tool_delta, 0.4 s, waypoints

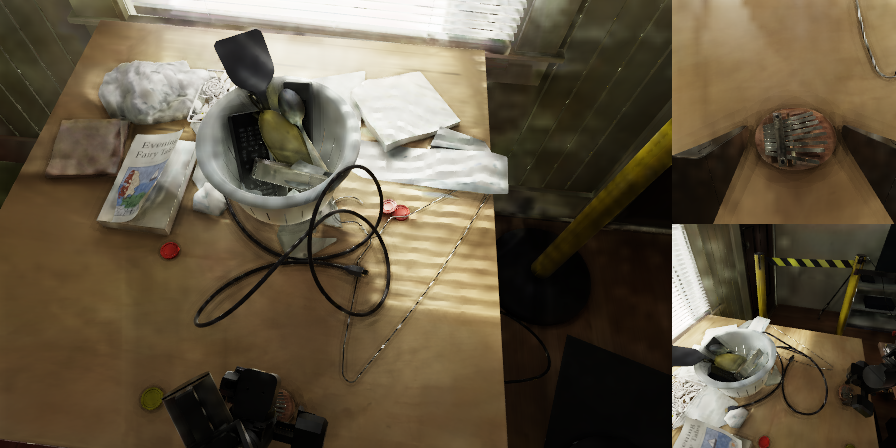R -96 747 118, 14 84 52, 97 -2 -24, 85. Camera 765, 0 87 49, 100 0 0

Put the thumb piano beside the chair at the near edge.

R498500502500500499488
